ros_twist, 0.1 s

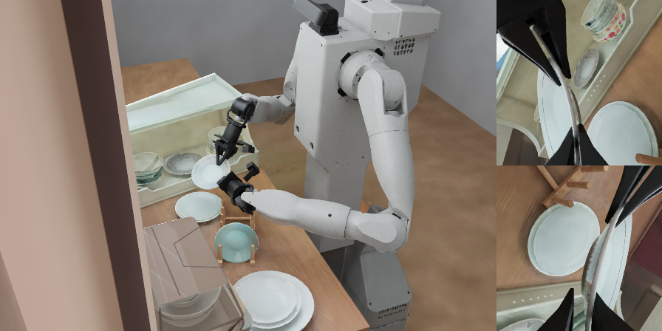R 425 -82 187, 49 23 -84, 71 45 54, 13. L 433 -3 170, 7 -97 -24, -57 16 -81, 4. Camera 887 1500 1299, -28 -78 -56, -94 34 0

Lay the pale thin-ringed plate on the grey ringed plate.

right_twist: {linear: {x: 0.000, y: 0.014, z: 0.004}, angular: {x: 0.03, y: -0.03, z: 0.02}}
right_gripper: {position: 0.000}
left_twist: {linear: {x: 0.000, y: 0.000, z: 0.000}, angular: {x: 0.00, y: 0.00, z: 0.00}}
left_gripper: {position: 0.000}
